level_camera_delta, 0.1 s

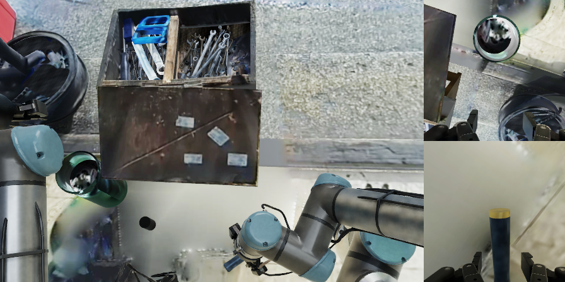R -40 1021 55, -16 98 -11, 52 0 -85, 55. L -498 656 332, -8 94 33, -98 0 -21, 61. Camera 1064, -12 93 36, 99 13 0

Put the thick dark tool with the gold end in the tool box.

R498516498500500500499 L500500500500500500501
